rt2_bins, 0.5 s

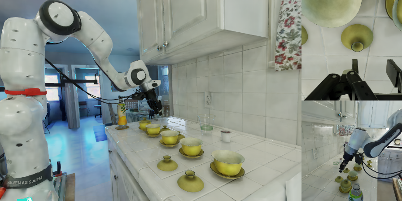R 618 164 116, 39 0 -92, -1 100 -1, 45. Camera 149 -623 280, 47 88 -9, 88 -47 -5

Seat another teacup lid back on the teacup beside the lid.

0 135 122 107 129 127 128 123
